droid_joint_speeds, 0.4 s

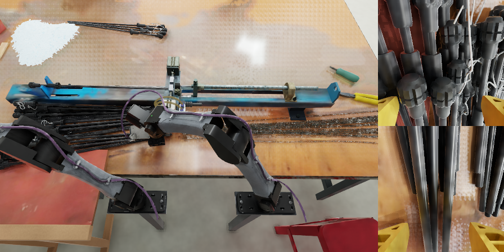R joints 63 127 97 -44 16 -38, 265 180 31, 37 12 -92, 92 12 38, 51. L joints 72 127 104 -53 17 -27, 193 676 60, 34 13 -93, 93 11 36, 71. Camera -173 40 854, 50 1 -87, 1 -100 0

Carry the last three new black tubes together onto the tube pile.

[0.09, -0.32, -0.09, -0.26, 0.03, 0.09, 0.44, 0.07, -0.42, -0.24, -0.20, 0.02, 0.09, 0.23]
